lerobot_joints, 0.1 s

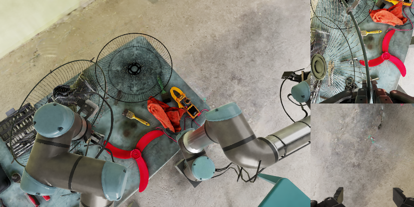R joints -16 -80 89 -109 -72 -40, 42 -919 307, 25 -25 -93, 89 45 12, 88. L joints 39 -86 53 -59 -86 202, 408 8 552, 7 2 -100, -96 -29 -7, 11. Camera 173 -110 1289, 22 -18 -96, -64 -77 0
{"right_j1.pos": -16.0, "right_j2.pos": -80.3, "right_j3.pos": 89.0, "right_j4.pos": -109.2, "right_j5.pos": -71.7, "right_j6.pos": -39.8, "right_grip.pos": 100, "left_j1.pos": 38.6, "left_j2.pos": -86.2, "left_j3.pos": 53.4, "left_j4.pos": -59.0, "left_j5.pos": -86.2, "left_j6.pos": 202.0, "left_grip.pos": 12}

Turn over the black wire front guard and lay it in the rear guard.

{"right_j1.pos": -16.0, "right_j2.pos": -80.3, "right_j3.pos": 89.0, "right_j4.pos": -109.2, "right_j5.pos": -71.7, "right_j6.pos": -39.8, "right_grip.pos": 100, "left_j1.pos": 37.3, "left_j2.pos": -87.4, "left_j3.pos": 55.6, "left_j4.pos": -60.9, "left_j5.pos": -84.2, "left_j6.pos": 203.4, "left_grip.pos": 0}
